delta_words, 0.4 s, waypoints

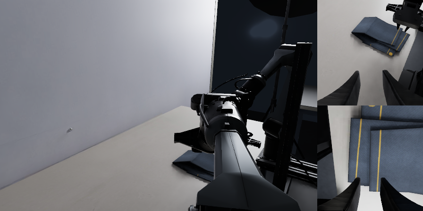R 286 445 783, 2 100 1, -82 1 57, 26. L 123 280 544, 8 64 76, 99 0 -11, 30. Camera 513, 0 30 95, 100 0 0

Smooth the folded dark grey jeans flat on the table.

R left 4 down 38 away 2 cw 1 close 1 L tipaway 0 open 1
